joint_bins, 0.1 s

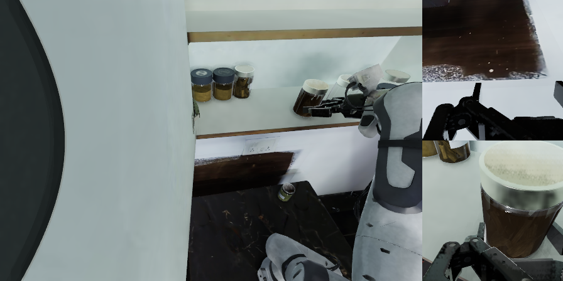R joints -33 -40 -2 -112 52 101 116, 416 -361 740, 75 44 -50, 51 -86 0, 76. L joints 0 -62 11 -161 6 127 2, 352 364 395, 47 -2 -88, -2 100 -3, 88. Camera -86 32 1091, 69 -3 -72, -4 -100 0

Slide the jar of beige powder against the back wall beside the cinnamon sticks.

128 131 137 130 130 136 132 159 128 128 128 128 128 128 128 255
